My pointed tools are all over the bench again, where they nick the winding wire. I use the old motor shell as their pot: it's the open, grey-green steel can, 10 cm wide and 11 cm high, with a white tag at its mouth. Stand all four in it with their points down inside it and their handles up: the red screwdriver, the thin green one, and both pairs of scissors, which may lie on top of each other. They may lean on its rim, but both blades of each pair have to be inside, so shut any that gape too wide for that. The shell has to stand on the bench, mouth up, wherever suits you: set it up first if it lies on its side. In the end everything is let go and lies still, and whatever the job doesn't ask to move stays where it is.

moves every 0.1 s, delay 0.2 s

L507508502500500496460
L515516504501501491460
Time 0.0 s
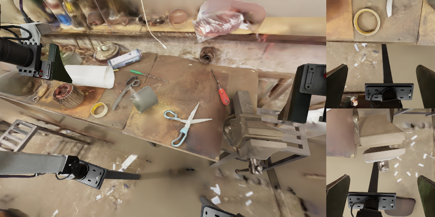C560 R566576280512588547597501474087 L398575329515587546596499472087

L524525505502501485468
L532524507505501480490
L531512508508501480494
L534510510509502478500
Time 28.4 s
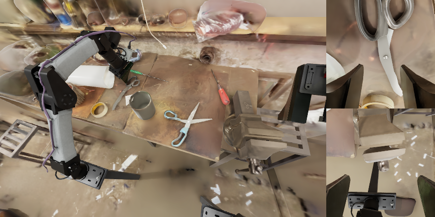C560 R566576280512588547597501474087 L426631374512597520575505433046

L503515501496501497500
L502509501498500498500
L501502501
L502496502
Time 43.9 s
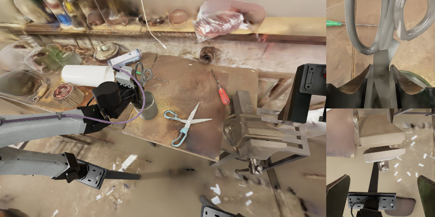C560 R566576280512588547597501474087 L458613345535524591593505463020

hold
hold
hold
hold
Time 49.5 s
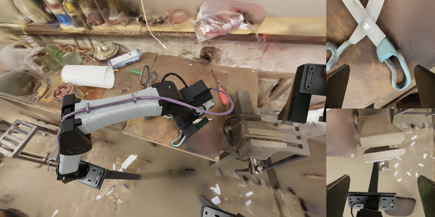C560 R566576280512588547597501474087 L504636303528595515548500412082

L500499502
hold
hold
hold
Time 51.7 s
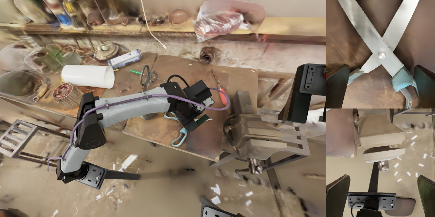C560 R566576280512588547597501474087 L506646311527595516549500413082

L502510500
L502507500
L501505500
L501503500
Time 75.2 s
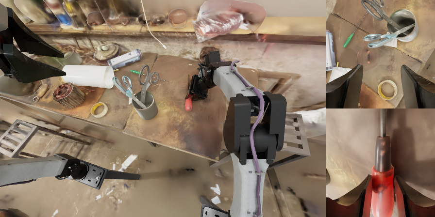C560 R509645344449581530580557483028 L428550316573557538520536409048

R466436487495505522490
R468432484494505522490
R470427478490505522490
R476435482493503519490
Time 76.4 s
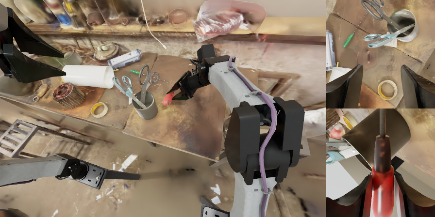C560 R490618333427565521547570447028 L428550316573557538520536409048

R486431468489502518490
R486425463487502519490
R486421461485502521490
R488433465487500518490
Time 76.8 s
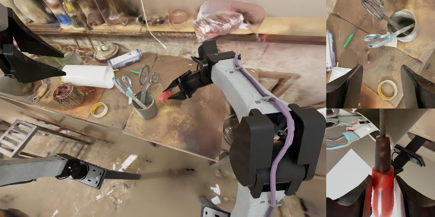C560 R487606327421559518535567435028 L428550316573557538520536409048

R488429462486500519490
R485426461483500520490
R487434466487500518490
R485429464486500520490
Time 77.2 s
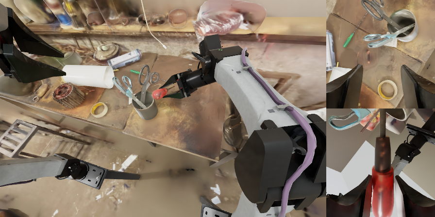C560 R484595321416553514525560424028 L428550316573557538520536409048

R480432468483499521490
R474433471480498522490
R474443478483496520490
R479450485488496518490
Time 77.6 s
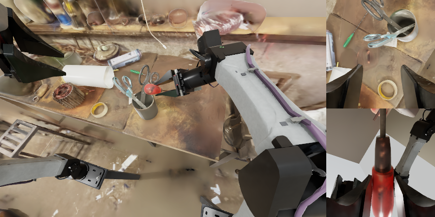C560 R480586317412546510517550415028 L428550316573557538520536409048

R485455492494497516490
R489458496497497514490
R490462496499496513490
R490464496500495513490
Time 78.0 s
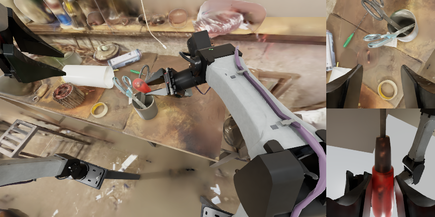C560 R473582315408540503513537408028 L428550316573557538520536409048

R490467498500495513490
R491470498500495512490
R493470497501495511490
R496469495503495511490
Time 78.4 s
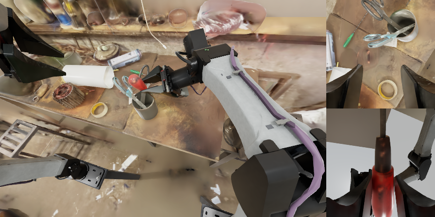C560 R471580316407537502511533406028 L428550316573557538520536409048

R497468494504495510490
R498469493504495510490
R499470493504495510490
R499470493504495510490
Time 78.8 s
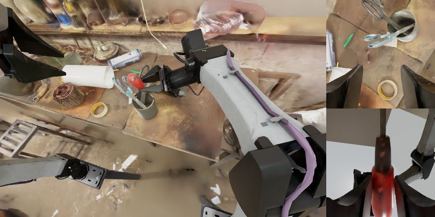C560 R470580317407535501510531405028 L428550316573557538520536409048

R499473493504495509490
R499479493503496507490
R500486494502497505490
R500493495
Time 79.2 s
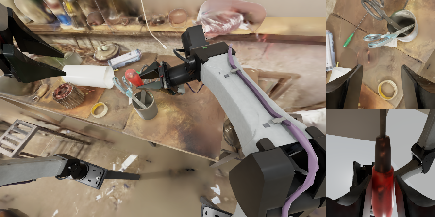C560 R469575316405531500511534407028 L428550316573557538520536409048

R500495497
R501497498
R501498498
R501499498
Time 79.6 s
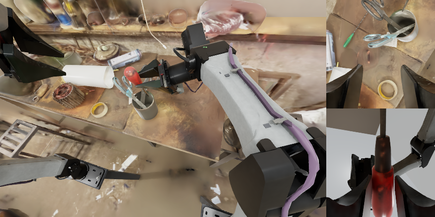C560 R469573315404527498512535407028 L428550316573557538520536409048

R500499498
R500499498
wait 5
R500503500
R500504501
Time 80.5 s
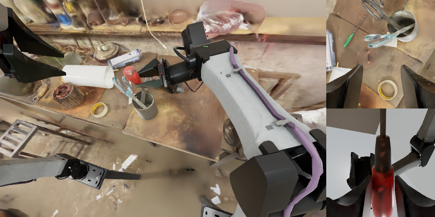C560 R469572315404527498512536408028 L428550316573557538520536409048

R500503502
R500502502
R500502501
R492505499
R485508497500499500490
R485520500
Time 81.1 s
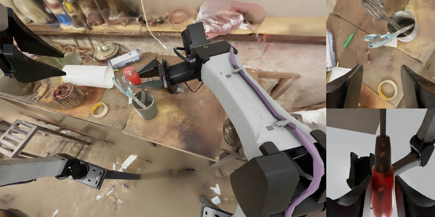C560 R469572315404527498512535407028 L428550316573557538520536409048

R489529506
R498537513503500501490
R502542517504501501490
R502533517503500501490
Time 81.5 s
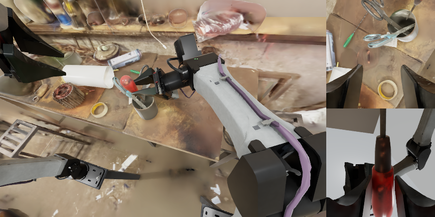C560 R465579313404526495514534407028 L428550316573557538520536409048

R502543518 L502506513498499500536
R503550520 L504512525496499500536
R504543516 L504512525496499500521
R505539514 L505515530495498500500
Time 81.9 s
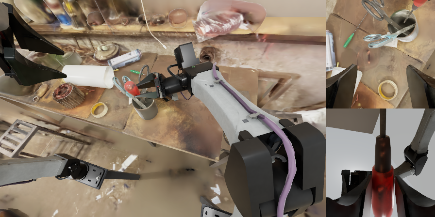C560 R464588316404526496514536408028 L428551318572558538520535408083

R505534513 L506514531496498500500
R505534513 L506515536496498500500
R505532512 L504512529496498499500
R506532511 L504513531496498499500
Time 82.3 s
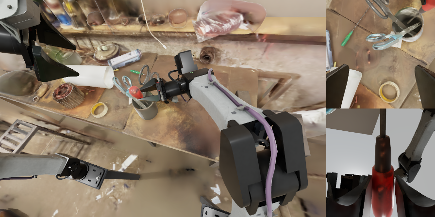C560 R464594318404526496514537408028 L430556327571561536521530407084

R506529510 L504512531497498498500
R506529509 L505514536497498498500
R506527508 L505510529497498498500
R506527507 L505510529497498498500
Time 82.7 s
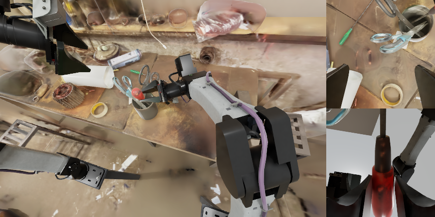C560 R464598319404526496514537408028 L431563337569564534523525406084

R505526507 L505509530498498497500
R505526507 L505512535498497497500
R505525507 L504510527498497497500
R506522506 L504512528497497497500
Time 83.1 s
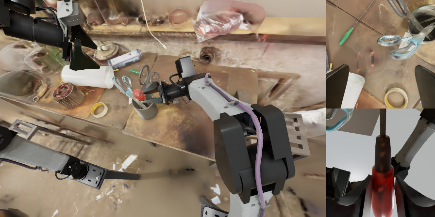C560 R464601320404526496514538408028 L432570347567566532524521405084

R506520505 L504513529498497497500
R506519505 L504517535497497497500
R506518505 L503514528497497497500
R505518504498500501520 L503515528497497497500
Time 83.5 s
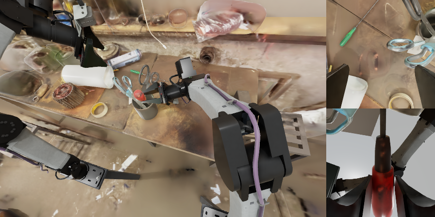C560 R464602321404526496514538408028 L434578357566568532527518405084

R504516503498500501520 L503515528497497496500
R502508501499500501517 L503519533497497496500
R501503501 L503516527497497497500
R507501501 L503519526497497497500
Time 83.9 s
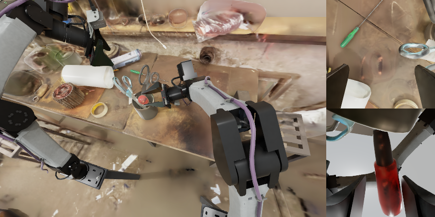C560 R465606321403525496514536408046 L434585366566569531530514406084

R513500501 L503518527497497496500
R518498501 L503521532498497496500
R515498500 L502517526498497496500
R521495500 L502521525497497496500
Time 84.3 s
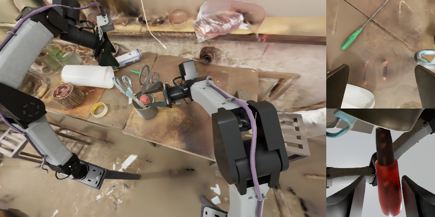C560 R468606322403524497513539409046 L435593373565569530532511406084

R527492499498500498500 L502521526497497496500
R534490498498500498500 L503526530497497496500
R528491496497500498500 L502522524497497496500
R528499492498500496500 L501524522497497496500
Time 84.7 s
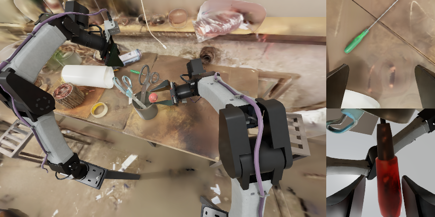C560 R475606324403525498512541409046 L435601381565570531534509406084

R529507488498501494500 L501524523497497495500
R535513488499502492500 L502529528497497495500
R529512491499502492500 L501524523497497496500
R528517490499502489500 L501527521497497496500
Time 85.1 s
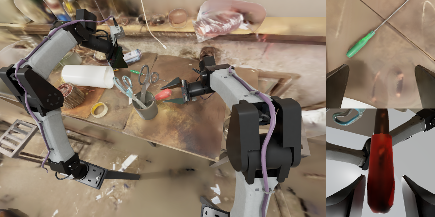C560 R486605324404526502511544411046 L435610387565570531537507407084

R527522489500502487500 L501526521497497496500
R529525488500503487500 L501526524498497495500
R526524488498503488500 L500526521498497496500
R521518488498502489500 L499524516497497496500
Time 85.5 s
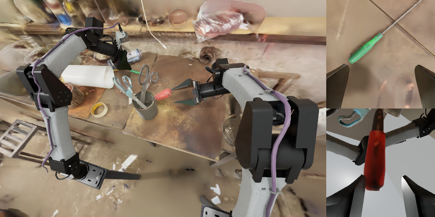C560 R496609324405531507509549413046 L435620394564570531539504408084

R514510489499500490500 L500517514498497496500
R510507489498500491500 L501514513499498496500
R508506489497500492500 L501512512499498496500
R508505488496501492500 L500511510498498496500
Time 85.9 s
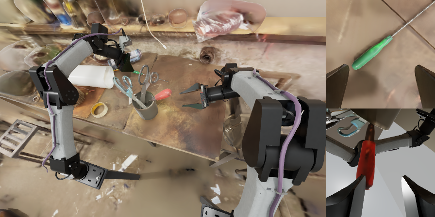C560 R503614323408537512510551415046 L435628398564570531542502409084

R507503489496500493500 L500510509498498496500
R506501490497500493500 L500509508498499496500
R506499491498500493500 L500509507498499496500
R506499490497500494500 L500509507498499497500
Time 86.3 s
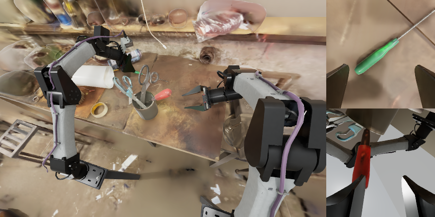C560 R505617323409539513510551415046 L435632401564569532543502410084

R505499490497500494500 L500509505498499497500
R503498490496500494500 L500506504498499497500
R501497490496500495500 L500504503498499497500
R501496490496500495500 L500504502497499497500
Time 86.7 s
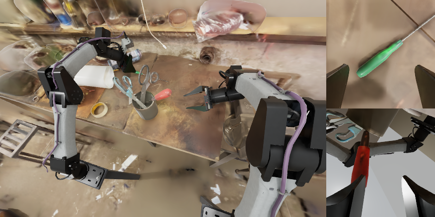C560 R507618323410541514511552415046 L435634402565569533543502410084

R501495490496500495500 L499504501497499497500
R501495491497500495500 L499504501497499497500
R500493492497500496500 L499504499497500498500
R500492493498500497500 L500503499
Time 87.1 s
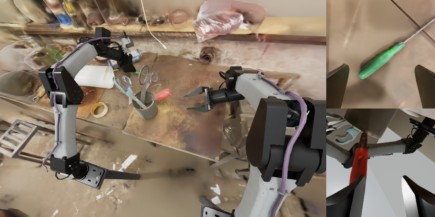C560 R507619322410542513512551415046 L435634403565568533544502410084

R500494495 L501501498
R499498497 L501500496
L501501496
R499502500 L500502496
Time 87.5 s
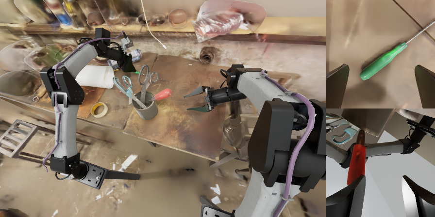C560 R507617320412545513513550414046 L435634404566567533544501410084

L500503497
L500503498
L500502499
hold
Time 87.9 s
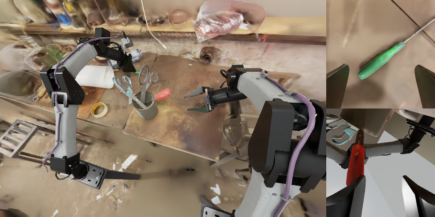C560 R507617320412545512514549414046 L435634403566568532544499410084

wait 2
L504508502
L506516504
L508522506501501500500
L507524507
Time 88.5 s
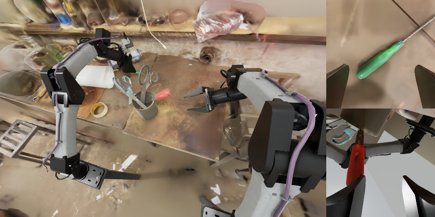C560 R507617320412545512514549414046 L435635403566568531544498410084

L506519506
L506513505
L506510505503501499500
L506512503
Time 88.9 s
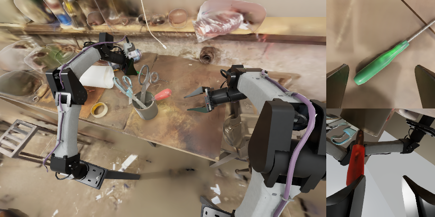C560 R507617320412545512513549414046 L435641404566569530544497410084

L506513503
L505515501
L505516501
L505514501
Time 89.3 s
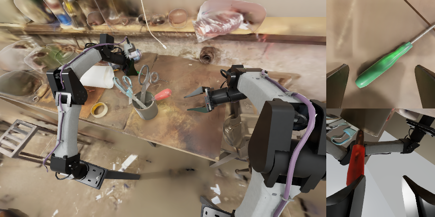C560 R507617320412545512513549414046 L435643404566568531544498410084

L505509502
L505507502
L505506501
L505507501
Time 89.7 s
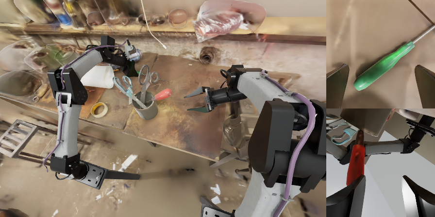C560 R507617320412545512513549414046 L435645404566568531544498410084

L505507500
L505505500
L505503500
L504502499
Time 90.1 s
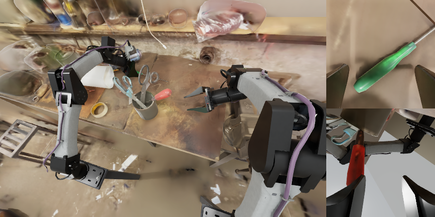C560 R507617320412545512513549414046 L436646405566568531544499410084

L502502498
L500502498
L499501498
L499501498
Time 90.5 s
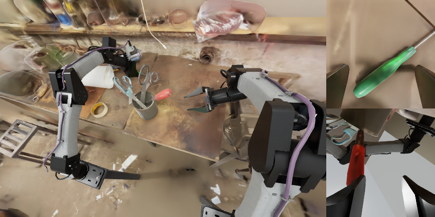C560 R507617320412545512513549414046 L437646405567567532543500410084

L499501498
L499501498
L499501498
L499501498
L499501498
L499501498
L499501498
L499501498
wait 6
L499501499499500501471
L499501499499500501471
L499500499499500501482
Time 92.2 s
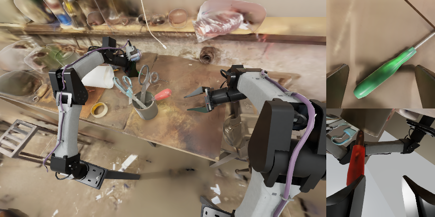C560 R507617320412545512513549414046 L437646405567567532543500410073

hold
hold
L500501502
L500501503502500500490
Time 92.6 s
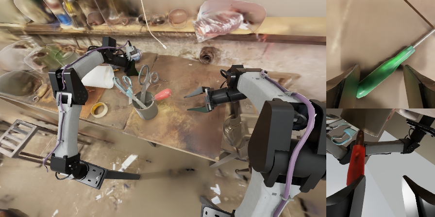C560 R507617320412545512513549414046 L437646404567568530543498410055

L500501503502500500490
L500501503502500500493
L500501502
L500501502
